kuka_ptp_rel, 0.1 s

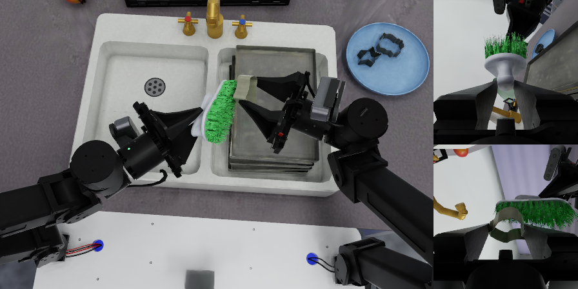R joints 16 73 26 55 -51 18, 273 -73 241, 34 94 8, -92 31 24, 52. L joints -57 60 25 36 -8 -116, 220 12 238, 65 -76 -1, -35 -28 -89, 23. Camera -14 -32 816, 31 2 -95, 7 -100 1

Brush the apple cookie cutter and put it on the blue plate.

R: PTP_REL {A1 -0.02, A2 -0.01, A3 0.07, A4 -0.16, A5 0.00, A6 0.01}
R: GRIP(11.5)
L: PTP_REL {A1 1.80, A2 -0.04, A3 -0.92, A4 1.25, A5 2.54, A6 0.01}
L: GRIP(0.0)
